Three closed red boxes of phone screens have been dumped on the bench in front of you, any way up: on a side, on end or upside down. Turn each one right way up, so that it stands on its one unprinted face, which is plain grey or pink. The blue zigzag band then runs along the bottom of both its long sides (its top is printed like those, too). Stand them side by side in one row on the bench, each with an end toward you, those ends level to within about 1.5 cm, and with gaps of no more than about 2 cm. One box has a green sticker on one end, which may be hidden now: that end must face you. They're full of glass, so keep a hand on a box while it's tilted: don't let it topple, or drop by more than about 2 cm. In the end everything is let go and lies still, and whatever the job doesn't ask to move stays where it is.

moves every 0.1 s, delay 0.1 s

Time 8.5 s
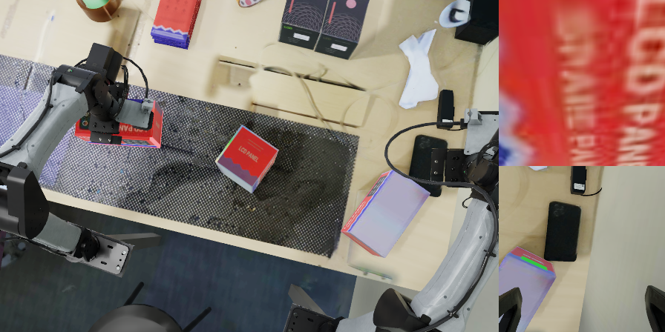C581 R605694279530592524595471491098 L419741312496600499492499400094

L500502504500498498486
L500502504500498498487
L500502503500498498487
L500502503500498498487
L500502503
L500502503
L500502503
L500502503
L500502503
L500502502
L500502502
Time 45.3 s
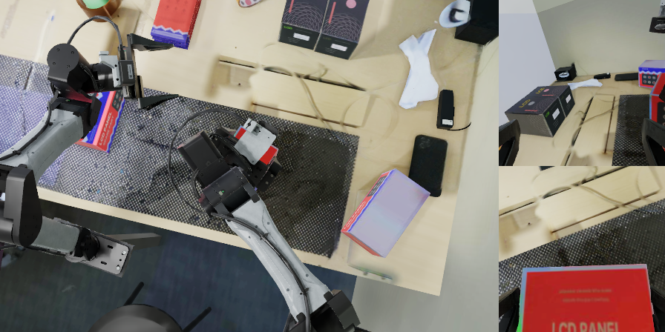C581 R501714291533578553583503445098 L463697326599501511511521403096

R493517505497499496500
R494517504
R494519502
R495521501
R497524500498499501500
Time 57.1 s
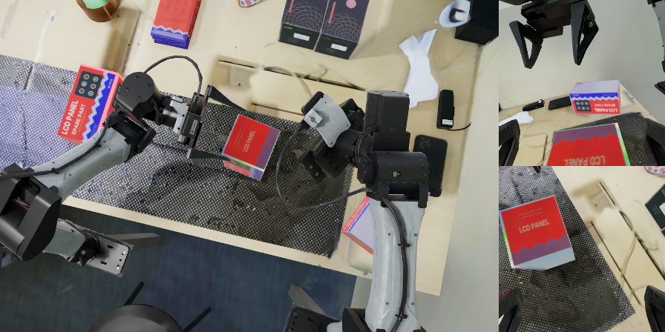C581 R531689292456581539567500575098 L494695293594501467467520408097

R515496492499505499500 L504501501
R515496493499505499500 L502501501
R514497492499505499500
R511497493499504499500
R508497493499504500500
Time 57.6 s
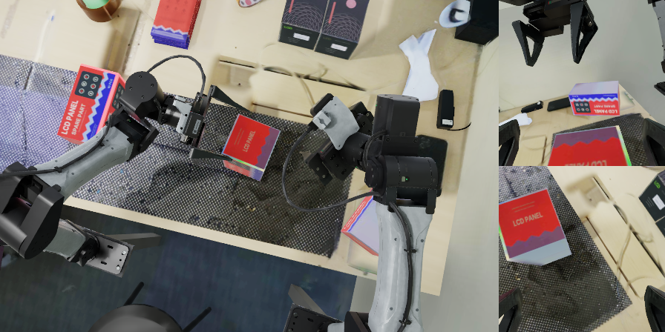C581 R534688291458582540569500572098 L495696293594501466467520408097

R506498494499503500500
R506498494499503500500
R506498494
R506498494
R506498495
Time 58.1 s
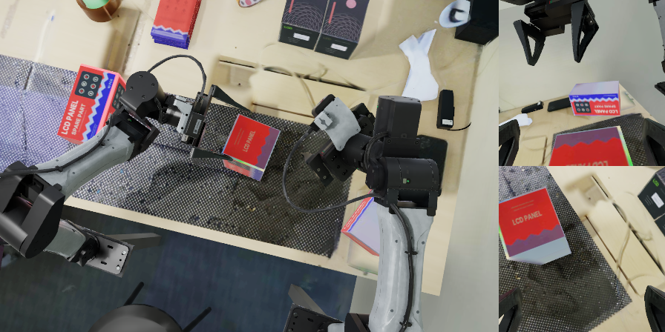C581 R535688291459582540570500572098 L495696293594501466467520408097

R506498495
R506498495
R506498495
R506498495
R506498495
R504498496
R502499497
hold
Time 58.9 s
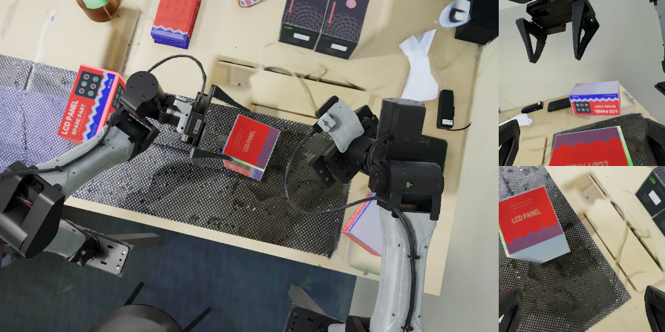C581 R536687290460582541571500570098 L495696293594501466467520408097

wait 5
L500515496501502499500
L500529493502504499500
L499531492499504502500
L497537492496503504500
L496535493
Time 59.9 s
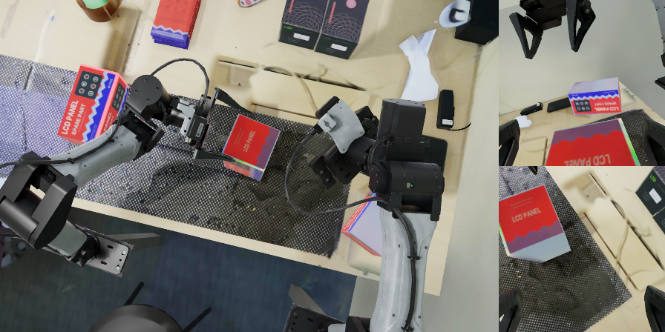C581 R536688289460582541571500570098 L497701293593500464465524409097

L498533498498501502500
L500529504496501503500
L502519509496501503500
L503511513495501503500
L503507513490500505500
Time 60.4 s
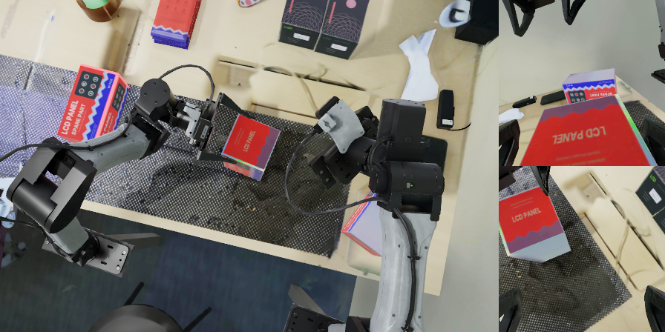C581 R536688289460582541571500570098 L498710294592501460461521410097

L502510513483498508500
L500514510481497509500
L500516510482496508500
L499518509488495506500
L499522507491495505500
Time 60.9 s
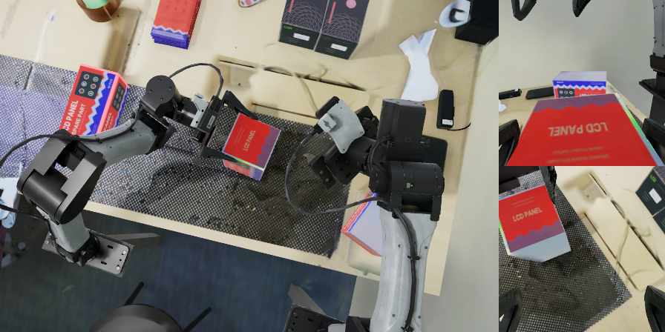C581 R536688289460582541571500570098 L498713294590500457457501410097

L498526506496495503500
L497529506497495502500
L496528506497494502500
L497527505496494503500
L496524505497494503500
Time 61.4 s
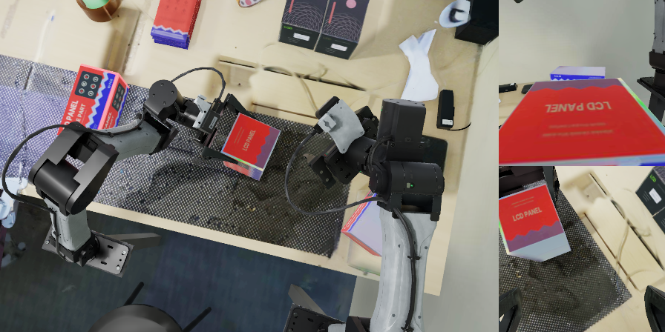C581 R536688289460582541571500570098 L499718295590500457457501410097

L496521505497495502500
L496520504498495502500
L496522504497495503500
L496521504497494503500
L496520504498495502500
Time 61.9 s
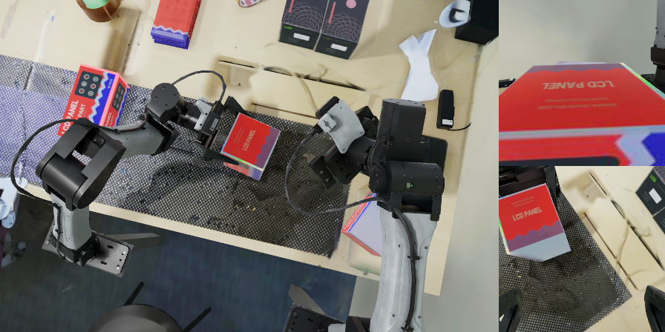C581 R536688289460582541571500570098 L499722295590500457457500410097

L496517504498495502480
L496514504498495502480
L496513504498495502485
L496513505498495502486
L496513505498495502486
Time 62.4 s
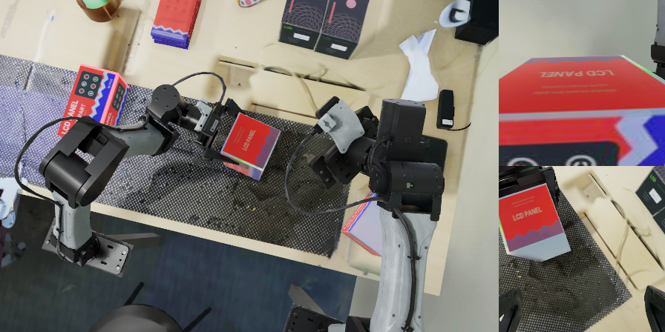C581 R536688289460582541571500570098 L499724295590500457457500410092

L496513505498495502486
L496513504498495502490
L496513504498495502490
L496512504498495502490
L497512504498495502490
L496512504498495502490
L496512504498495502490
L497512504498495502490
L497512504498495502490
L497512504498495502490
L497512504498495502490
L497512504498495502490
L497512504498495502490
L497512504498495502490
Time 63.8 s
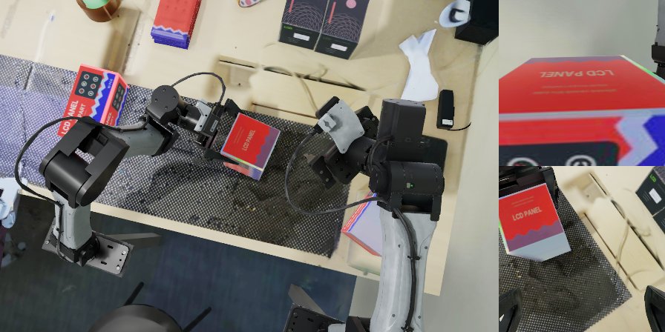C581 R536688289460582541571500570098 L499724294591500458458500409092

L497512504498496502490
L497512504498496502490
L498498503498497502490
L499484502498498502490
L498472502498498502490
L497461502498498503490
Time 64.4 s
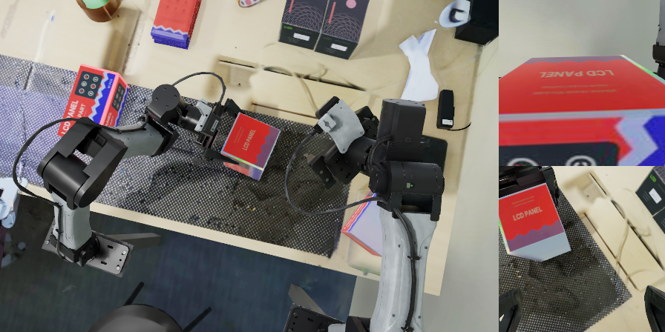C581 R536688289460582541571500570098 L499724295592501460460497408092

L491458504497494507490
L484456505498492509490
L480456507502490509490
L480456510505489508490
L481455514507489508490
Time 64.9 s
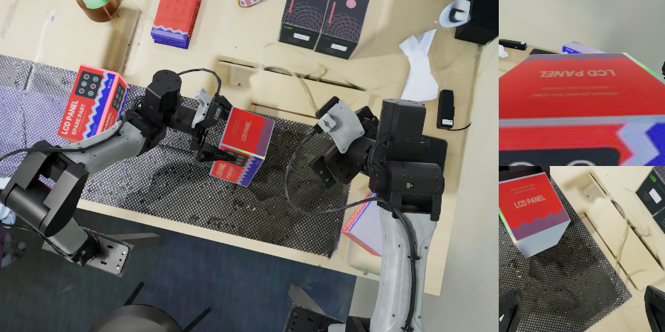C581 R536688289460582541571500570098 L493720296594520472479469407092

L482454517507488508490
L482455518507488508490
L482455519507487508490
L482455519506487508490
L482455519505487508490
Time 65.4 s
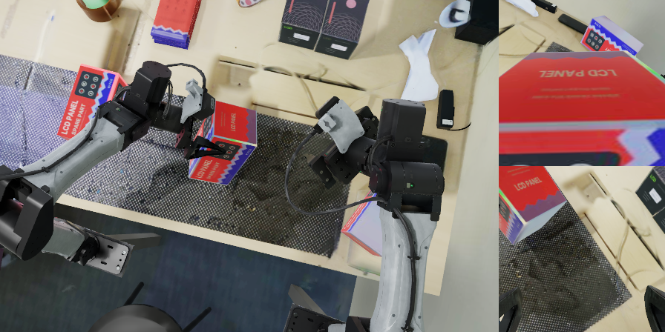C581 R536688289460582541571500570098 L484719300588545486506459409092

L482456519505487508490
L483456519504487507490
L483457518504487507490
L483458518503486507490
L484458518502486507490
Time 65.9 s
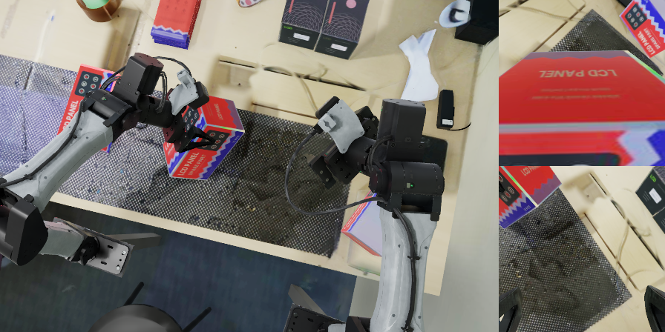C581 R536688289460582541571500570098 L474721304573568497534459415092

L484460519501485507490
L484463520501484507490
L484468520500484507490
L483476520499483509490
L483481520498483509490
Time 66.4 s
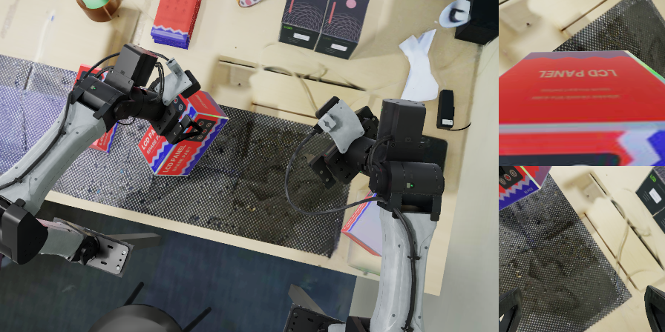C581 R536688289460582541571500570098 L466719308556583504556466425092

L482485521497482510490
L481485521498481510490
L481487522498481510490
L479489521498481511490
L478492520498481512490
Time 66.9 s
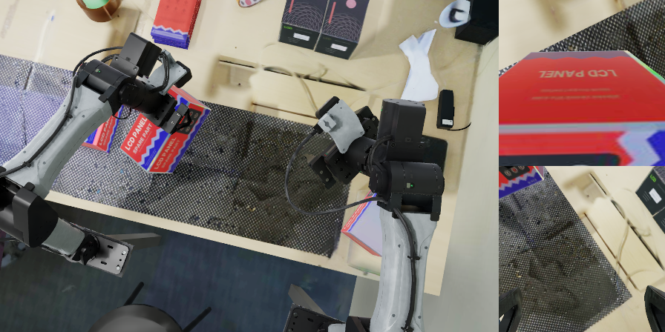C581 R536688289460582541571500570098 L456724312532595504577476441092

L477494520499480512490
L476496521499480513490
L474498520499480514490
L473500519499481513490
L473500519500482512490
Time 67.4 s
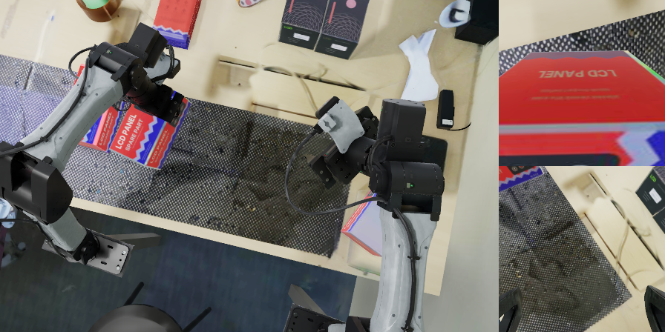C581 R536688289460582541571500570098 L446732317507600498591493460092

L481493515502487507490
L484492514504491502490
L486491512505494498490
L486492511505496497490
L489497506504497497490
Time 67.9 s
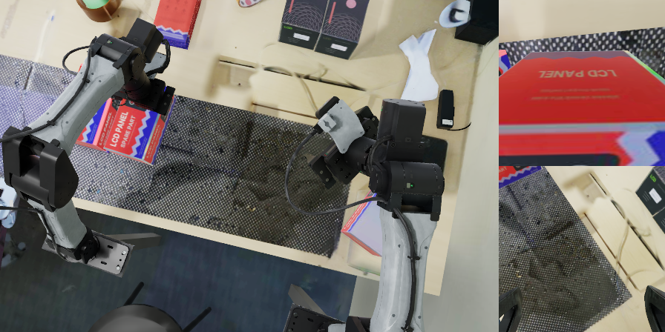C581 R536688289460582541571500570098 L439737321497600496596501471092

L493498500502499498490
L496497499
L498493500502499498490
L498494501503499497490
L498496501502499498490
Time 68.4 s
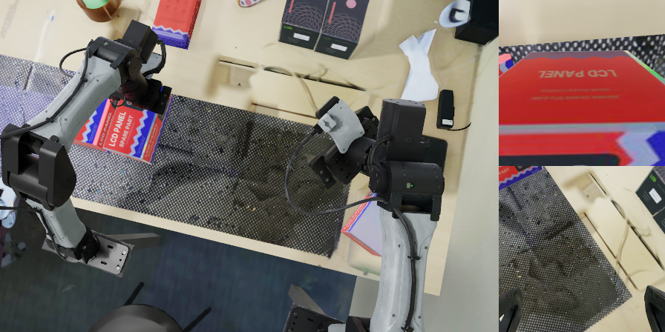C581 R536688289460582541571500570098 L437741322498600497596502472092

L498497500502499498490
L498499500502499498490
L498499500
L498497499
L498496498
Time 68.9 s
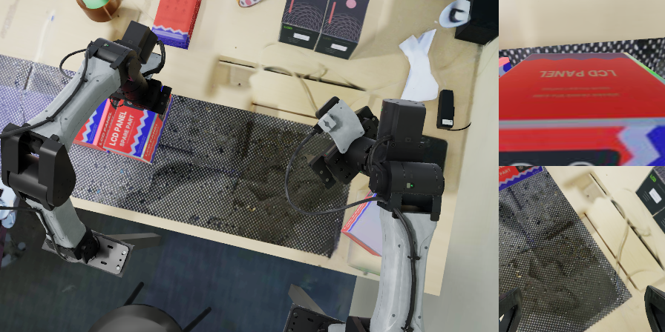C581 R536688289460582541571500570098 L437741322499600498596501472092

L498496498
L498496498
L498496498
L498496498
L498496498
L498496498
L498496498
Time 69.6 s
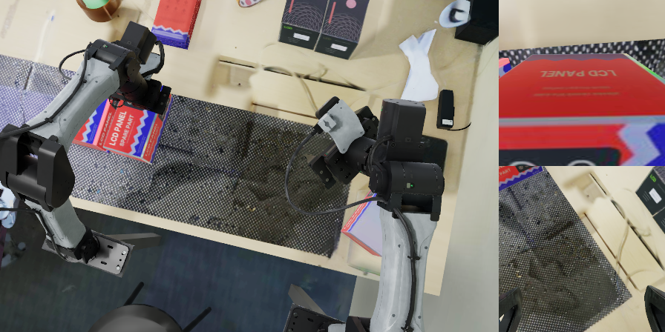C581 R536688289460582541571500570098 L437742322499600498596500473092

L499496498
L499496500
L500495501
L500495501
L500496501501500500514
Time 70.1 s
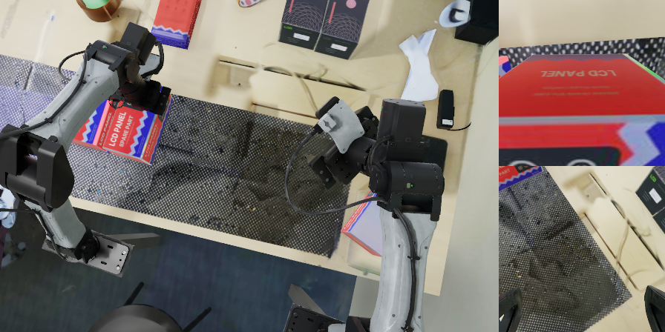C581 R536688289460582541571500570098 L437742322499600498596500473092

L500497501501500500507
L500491501501500500505
L500485501
L501470503
L502455505
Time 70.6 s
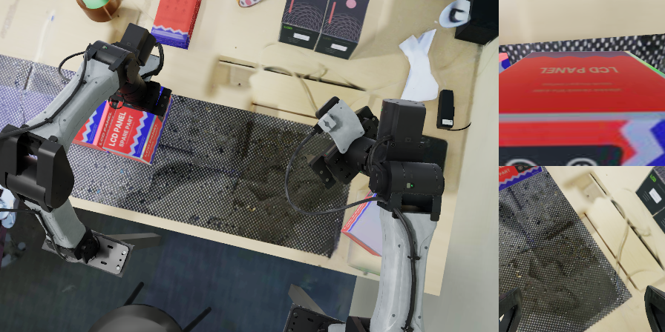C581 R536688289460582541571500570098 L436741320498600495596500473097

L504453511505500498500
L507449515508500497500
L508449512507500496500
L508452511506500496500
L521463517510502492500
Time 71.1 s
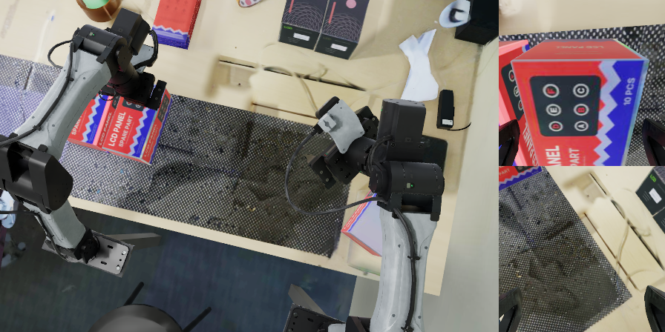C581 R536688289460582541571500570098 L436726321498600496596501473097

L534474522513503487500
L537481519511503486500
R510503498499506501500 L546479517512505483500
R520507495497513501500 L551478516512506481500
R523507495497515502500 L547478513511505483500
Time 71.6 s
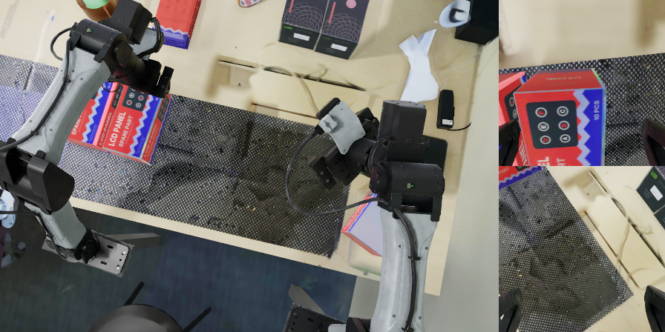C581 R537689289460583540573502568098 L444721328509599509595494469097

R525506494497518502500 L548477509510506482500
R527508493497520502500 L551476509511506480500
R524508494497518502500 L545478505509506482500
R525509492497519502500 L545481498507507482500
R527511491497521502500 L548483497507508481500
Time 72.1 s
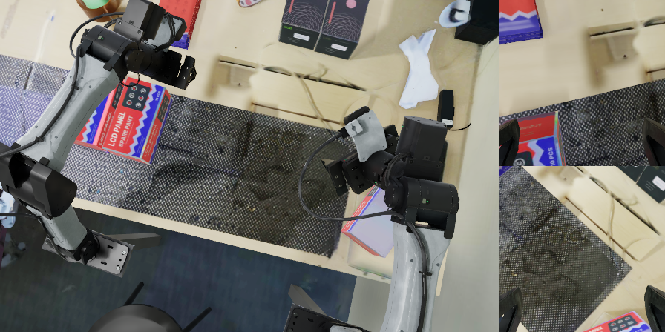C581 R548693285469584545587507549098 L461717335530592525590481460097

R523509492498518502500 L542485495505508484500
R524510491498519502500 L544483491505509483500
R526512489497521503500 L547481492507510481500
R522510490497518502500 L540482490505509484500
R524511489498520503500 L541482485504511484500
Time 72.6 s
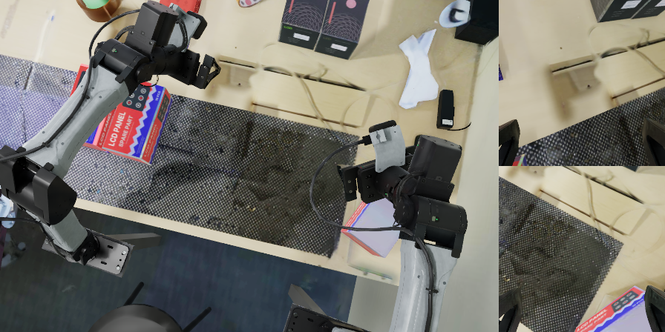C581 R557698279478585548596511525098 L476715337549581532581471449097

R526514487499522503500 L545480485506512481500
R521511489498518502500 L537482486504510485500
R521512487498519503500 L537482480504512485500
R524515485499522503500 L541479480507513482500
R529520479498526504500 L545477473508516479500
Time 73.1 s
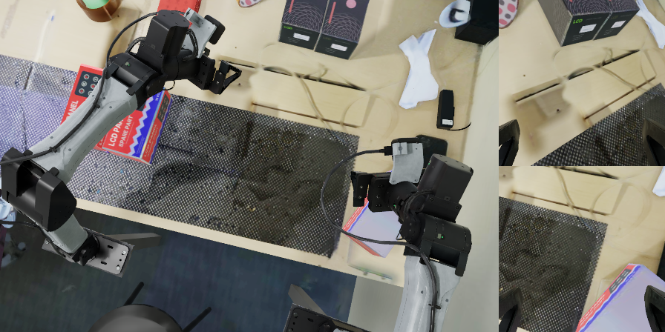C581 R564703274485585550599515504098 L487712336565568535570465438097

R529520477498527504500 L545478467507518480500
R528521476498528504500 L541479463506519480500
R526522475499528504500 L539479461506519481500
R525523475499529504500 L535479456506520481500
R525523474499529504500 L533478454507520481500
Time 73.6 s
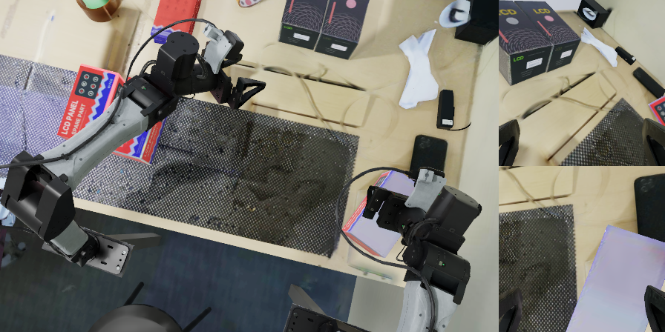C581 R574711264498586552593520470098 L502708329585543530547462421097

R524524473500529504500 L528478451507521482500
R523525472500529504500 L525479449507521483500
R516517481500520503500 L520480449507521485500
R510508492500512501500 L516482452506520487500
R507502499500506500500 L513484457505517489500
